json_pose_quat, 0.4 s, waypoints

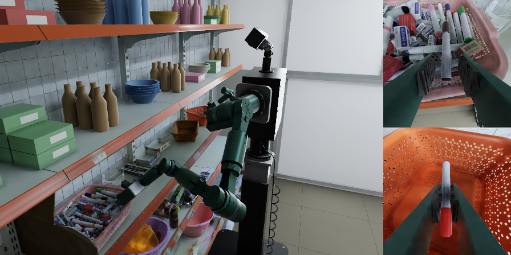R 509 -773 77, 73 -15 -67, -20 -98 1, 13. L 409 580 99, 71 -6 -70, -8 -100 0, 32. Camera -225 1396 779, 35 -87 -34, -93 -37 0
{"right": {"position": [0.509, -0.773, 0.077], "rotation": [0.046, 0.910, -0.087, 0.403], "gripper": 0.013}, "left": {"position": [0.409, 0.580, 0.099], "rotation": [0.016, 0.922, -0.035, 0.385], "gripper": 0.032}}

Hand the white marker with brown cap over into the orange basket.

{"right": {"position": [0.522, -0.770, 0.067], "rotation": [0.049, 0.918, -0.099, 0.380], "gripper": 0.000}, "left": {"position": [0.410, 0.581, 0.092], "rotation": [0.018, 0.921, -0.035, 0.386]}}
